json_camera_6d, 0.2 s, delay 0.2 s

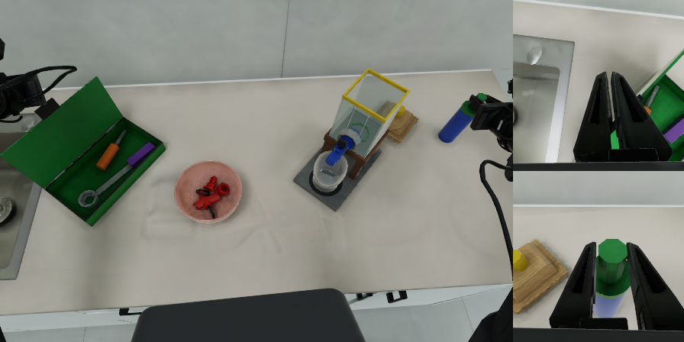R 496 -158 732, -6 -68 73, 100 -6 3, 20. L -446 -159 657, -13 -33 93, 98 -17 8, 3. Camera 722, 0 -47 -88
{"right": {"position": [0.496, -0.158, 0.732], "rotation": [-0.023, -0.730, -0.683, 0.998, -0.058, 0.029], "gripper": 0.020}, "left": {"position": [-0.446, -0.159, 0.657], "rotation": [-0.127, -0.929, -0.348, 0.983, -0.165, 0.082], "gripper": 0.003}}

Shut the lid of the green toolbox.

{"right": {"position": [0.497, -0.162, 0.724], "rotation": [-0.022, -0.731, -0.682, 0.998, -0.059, 0.032], "gripper": 0.000}, "left": {"position": [-0.446, -0.156, 0.662], "rotation": [-0.122, -0.927, -0.354, 0.984, -0.160, 0.079], "gripper": 0.002}}
